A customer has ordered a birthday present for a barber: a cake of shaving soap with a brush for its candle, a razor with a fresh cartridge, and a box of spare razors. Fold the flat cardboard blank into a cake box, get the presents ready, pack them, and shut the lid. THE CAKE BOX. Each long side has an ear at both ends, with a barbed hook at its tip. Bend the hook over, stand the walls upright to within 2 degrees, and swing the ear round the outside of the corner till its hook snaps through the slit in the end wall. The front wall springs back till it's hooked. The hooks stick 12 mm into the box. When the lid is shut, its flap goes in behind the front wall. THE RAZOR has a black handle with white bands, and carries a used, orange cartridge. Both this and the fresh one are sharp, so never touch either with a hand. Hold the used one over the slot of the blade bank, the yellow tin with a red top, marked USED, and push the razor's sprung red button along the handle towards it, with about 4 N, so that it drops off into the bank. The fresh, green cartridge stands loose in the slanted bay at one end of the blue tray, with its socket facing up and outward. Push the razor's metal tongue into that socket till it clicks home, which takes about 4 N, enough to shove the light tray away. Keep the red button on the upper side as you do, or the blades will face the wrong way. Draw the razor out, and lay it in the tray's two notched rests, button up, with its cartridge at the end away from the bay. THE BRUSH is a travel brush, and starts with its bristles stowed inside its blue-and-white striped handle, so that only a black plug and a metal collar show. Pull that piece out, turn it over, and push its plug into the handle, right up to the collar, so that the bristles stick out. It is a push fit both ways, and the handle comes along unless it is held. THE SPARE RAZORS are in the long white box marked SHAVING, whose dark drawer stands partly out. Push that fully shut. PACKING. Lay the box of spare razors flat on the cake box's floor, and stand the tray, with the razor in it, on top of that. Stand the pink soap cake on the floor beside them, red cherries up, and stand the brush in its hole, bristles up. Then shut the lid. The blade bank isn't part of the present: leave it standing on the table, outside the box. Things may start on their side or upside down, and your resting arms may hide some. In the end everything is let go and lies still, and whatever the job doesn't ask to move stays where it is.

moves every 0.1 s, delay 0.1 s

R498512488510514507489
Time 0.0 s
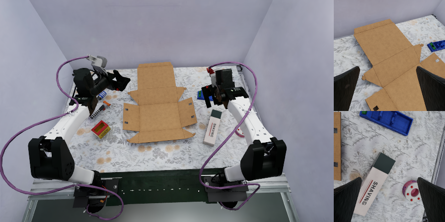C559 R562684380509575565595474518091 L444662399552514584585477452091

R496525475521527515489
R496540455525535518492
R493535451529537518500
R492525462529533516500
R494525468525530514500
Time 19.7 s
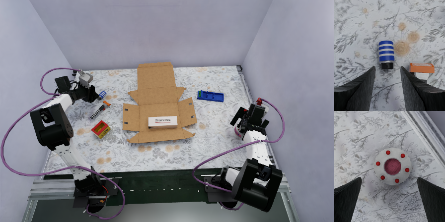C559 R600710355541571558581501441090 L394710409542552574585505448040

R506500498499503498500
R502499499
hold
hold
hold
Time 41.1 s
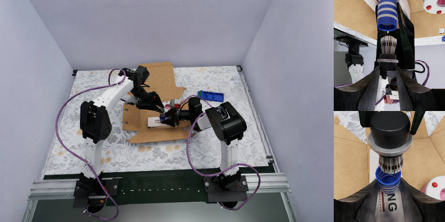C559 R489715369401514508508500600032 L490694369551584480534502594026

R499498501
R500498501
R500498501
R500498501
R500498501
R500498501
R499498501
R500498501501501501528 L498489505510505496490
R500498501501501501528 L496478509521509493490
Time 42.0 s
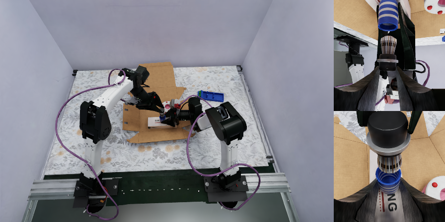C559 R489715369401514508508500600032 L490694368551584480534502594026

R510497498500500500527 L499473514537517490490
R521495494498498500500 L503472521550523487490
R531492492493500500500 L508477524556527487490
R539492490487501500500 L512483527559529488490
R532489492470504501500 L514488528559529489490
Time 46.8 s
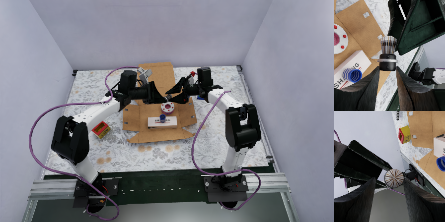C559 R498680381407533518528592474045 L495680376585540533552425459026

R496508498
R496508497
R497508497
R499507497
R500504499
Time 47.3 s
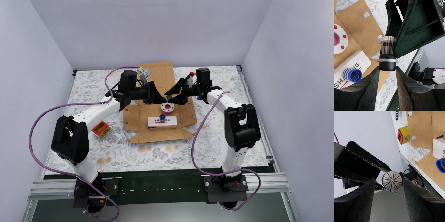C559 R497681381407533518528592474045 L495680376585540533552425459026

hold
hold
hold
R501499501500500500460
R502499502501500500460
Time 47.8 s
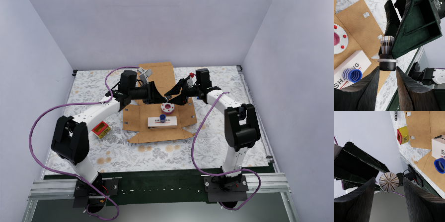C559 R497682381407533518528592474038 L495680376585540533552425459026

R502499501501500500468
R502499501501500500475
R502499501501500500475
R502499501501500500475
R502499501
R502499501
R502499501
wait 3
L501500500500499500517
L501500500500499500517
L500500500500499500516
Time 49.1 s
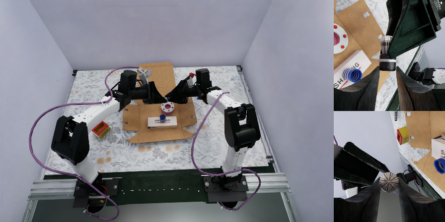C559 R497682381408534518528592474026 L494680376585541533552425459033

hold
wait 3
L492501493502501501500
L484502486503502501500
R510503506504497498490 L459508487510501506500
R520507512510494496490 L437511490517501511500
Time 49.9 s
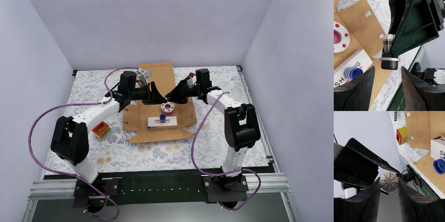C559 R497682381408534518529593476026 L493682375584542534553426460042

R519511508525488491490 L421510498523501513500
R514512500539483488490 L417513501524502515500
R503512486548478485490 L419519499522503517500
R496511482554475483490 L422524496520504518500
R494509480556475482490 L423525494520504517500
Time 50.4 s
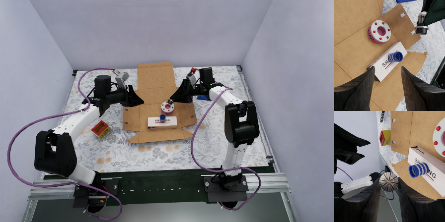C559 R503689383409538517540591508026 L462684378574543551567447448042

R495507478558475481490 L423524493520505517500
R497508478558476481490 L424522494520505516500
R498510479558477481490 L426520496520505516500
R498513481557477481490 L429519496521505516500
R498513483557478481490 L430519496521505516500
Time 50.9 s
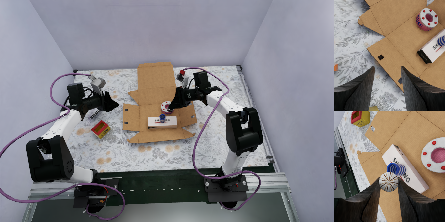C559 R501693375412545516542558570026 L429691381561544566579476443042

R497509486551480484490 L430518498522505516500
R497505488546483487490 L429517502522505515500
R497501492535487491490 L440525503518504512500
R498500494526491493490 L451531501514503509500
R498497499517495496490 L477530498508505505500
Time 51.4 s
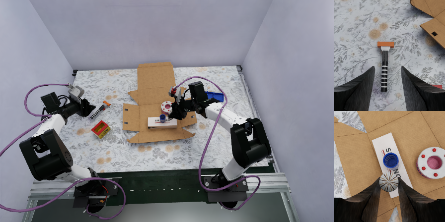C559 R500698367416550518528512595026 L397698382547540579584505447042

R499496501512498498490 L497528495504506501500
R499496501508499499490 L508521494502506499500
R499495500506500500490 L512519492500506497500
R498494500506500500490 L511514493500505496500
R498494499505500500490 L511510493499505496500
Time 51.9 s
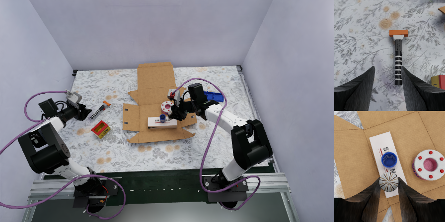C559 R500699367416551520525503597026 L391705382546538580584512447042

R498494499504500500490 L511509492499504496500
R499496500503500501490 L511508492499504496500
L511508491498504496500
R501502500 L511508491498504496500
L510507492498504496500
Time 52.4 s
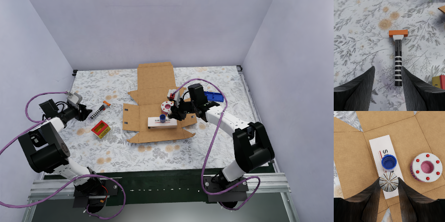C559 R500697367416549522525499597026 L391706382546537580583512446042

L507506494498503497500
L505504496498502498500
L503504497
L501503498
L500502499
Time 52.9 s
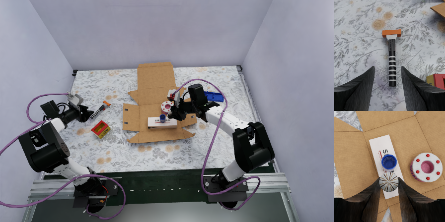C559 R500697366416549522525499597026 L393707381550536578582509443042

hold
hold
hold
hold
L499498501
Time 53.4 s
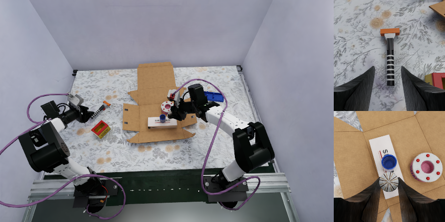C559 R500697366416549522525499597026 L394708380551537578582508443042

L499498501
L499499501
L499499501
L499499501
L499498501
hold
L499499501
hold
R490501503499500499490
R480502506499501498490
R471501509
R464498513500500499490
R472495516
R482495516504502501490
R490498513504502501490
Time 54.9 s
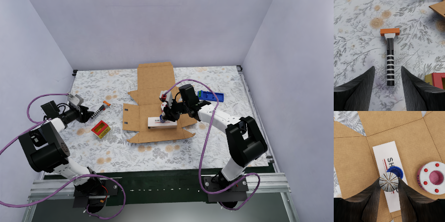C559 R492701366417552519523502597026 L394708380551537578582508443042

R493500510503502501490
R493501508
R494501506
R494501504
R495501504
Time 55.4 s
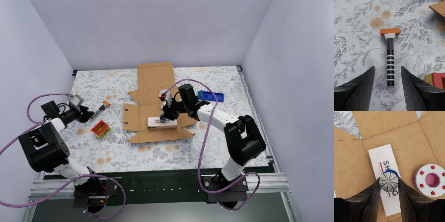C559 R491701368417551521525500597026 L394708380551537578582508443042

R495501503
R496501503
R497499503
R498499502
R499498502
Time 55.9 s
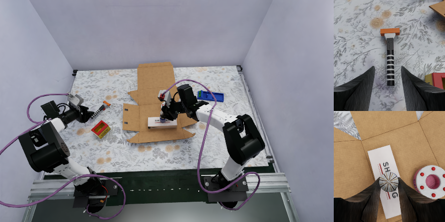C559 R490702369417551522525500597026 L394708380551537578582508443042

R499496502
R499495502
R499496502
R499496502
R499496501
R500498501
hold
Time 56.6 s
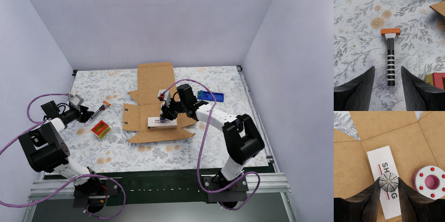C559 R490702369417551522525500597026 L394708380550537578582508443042

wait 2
R500500499
R499501499
R499502499
R499504499499499499490
R499506499
R500508499
R500510499
R500510499498499499490
R500508499
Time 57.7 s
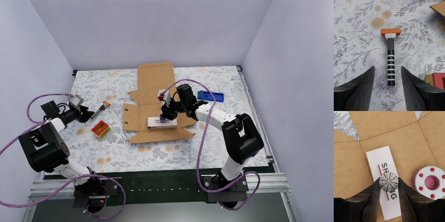C559 R489702369417552522525500597026 L394708380550537578582508443042

R500506498
R500506498
R500506498
R500506498
R500506498
R501506498
R501506498
R502506498
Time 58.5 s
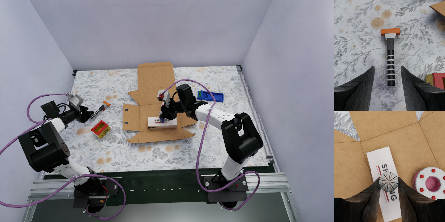C559 R489703370417551521524500597026 L394708380550537578582508443042

R502506498
R502506498
R502506498
R502506498
R502506498
R502506499
R502506499
R502505499
R502500498
R501498498
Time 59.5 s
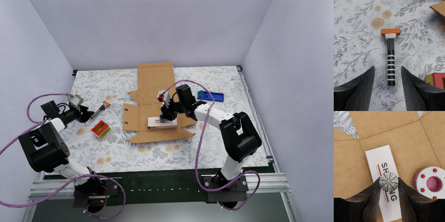C559 R489704370417552520524501597026 L393708380550537578582508443042

R501498498
R501498498
R501498498
R501498498
R501498498
R501498498
R501500498
R501502499499501500490
R500504499
R500506500498500500490
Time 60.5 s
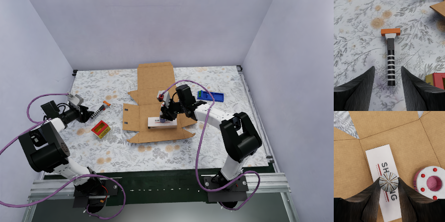C559 R489704370417552520524500597026 L393708380550537578582508443042

R501509499497500499490
R502511497497501498490
R503514496496501498490
R504516495495501497490
R504516495495501497490
R503516495495501497490
R502509496498500500490
R500501498502500502490
R501493496501500501490
R503484495499500500490
R505476509500503500490
R506467525502505502490
R511469554504509504490
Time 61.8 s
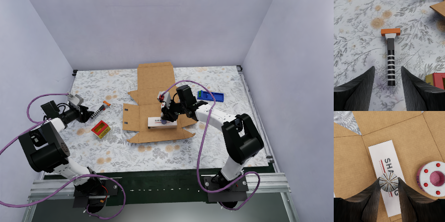C559 R491704368419556520526503597026 L393708380550537578582508443042

R515472577507513505490
R517489579506514505490
R515504567505512504490
R505507542505506504490
R497500530507503505490
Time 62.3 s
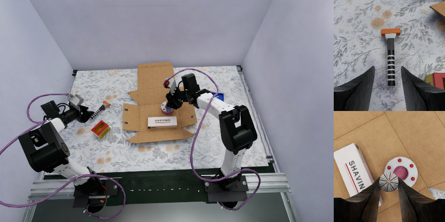C559 R498703387424557531540503592026 L393708380550537578582508443042

R495498522508501505490
R497501519507501504490
R497501517506501504490
R498501515505501504490
R499501514505501503490
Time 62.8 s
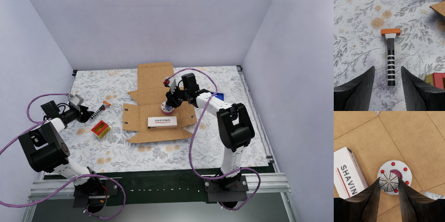C559 R497704390423554534541501591026 L393708380550537578582508443042

R499501513504500503490
R499501512504500503490
R499501511504500503490
R498500509503500503490
R498498507503500502490
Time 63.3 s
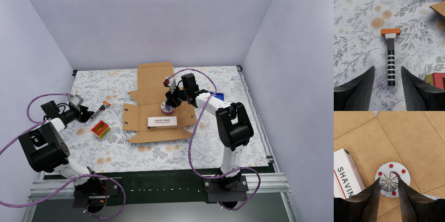C559 R496705392423553534541500591026 L393708380550537578582508443042

R499498505502500502490
R500498503
R500497501
R499495500
R498495499
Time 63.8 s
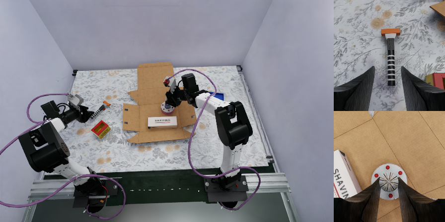C559 R496706394423552536541499591026 L393708380550537578582509443042

R498495499
R498495499
R499495499
R499496499
R499496499
R500496500
